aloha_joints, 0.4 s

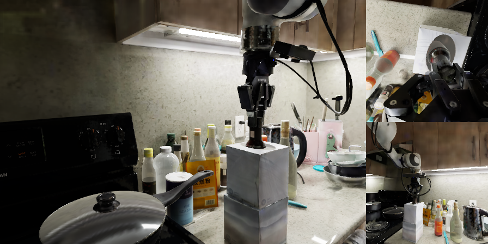R joints 3 -11 -2 -122 0 113 -6, 507 11 320, 3 1 -100, -15 99 0, 33. Camera 140 489 396, 81 -57 -13, -58 -82 -3
[0.053, -0.200, -0.035, -2.125, 0.004, 1.972, -0.110, 0.37]

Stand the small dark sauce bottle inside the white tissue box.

[0.053, -0.206, -0.036, -2.230, 0.006, 2.084, -0.114, 0.00]
